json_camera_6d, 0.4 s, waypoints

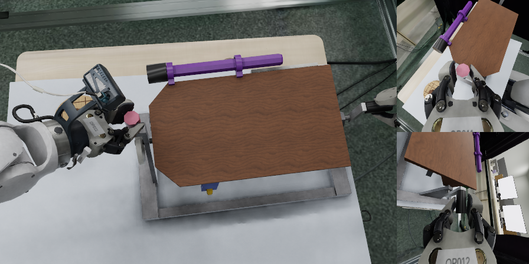R 338 -49 876, -89 -17 43, -7 -88 -48, 24. L -112 -23 820, 71 -27 65, 57 76 -31, 30. Camera 1014, 0 -37 -93
{"right": {"position": [0.338, -0.049, 0.876], "rotation": [-0.456, 0.452, -0.767, -0.067, -0.876, -0.477], "gripper": 0.024}, "left": {"position": [-0.112, -0.023, 0.820], "rotation": [0.411, -0.589, -0.696, 0.568, 0.762, -0.310], "gripper": 0.030}}

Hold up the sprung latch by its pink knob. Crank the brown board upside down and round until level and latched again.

{"right": {"position": [0.336, -0.067, 0.887], "rotation": [-0.469, 0.450, -0.760, -0.073, -0.877, -0.475], "gripper": 0.000}, "left": {"position": [-0.112, -0.023, 0.820], "rotation": [0.413, -0.591, -0.693, 0.562, 0.764, -0.317], "gripper": 0.000}}
